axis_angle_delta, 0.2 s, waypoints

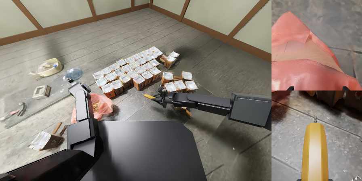R 460 -106 242, 32 74 -58, 92 -40 -1, 22. L 501 408 235, 33 38 -86, 74 -67 -1, 40. Base. Camera 216 25 769, 50 -1 -87, 0 -100 1

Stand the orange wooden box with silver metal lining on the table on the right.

right position: 0.0 0.0 0.0; rotation: -0.96 0.13 0.26 0.1; gripper: 0.0
left position: 0.0 0.0 0.0; gripper: 4.0
base: 0.3 -0.9 -1.1
